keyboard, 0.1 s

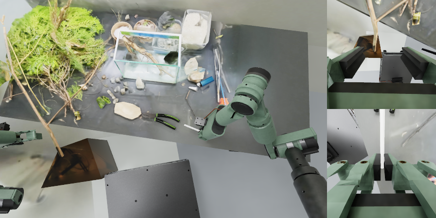R 152 744 59, -9 99 -10, 36 12 92, 6. L -497 702 26, 16 99 5, 96 -16 24, 66. Camera 825, 0 98 20, 100 0 0

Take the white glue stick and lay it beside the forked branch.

R> a25 r4 w1 k3 e4 j2 x6 L> d26 r3 w6 i1 l3 x7
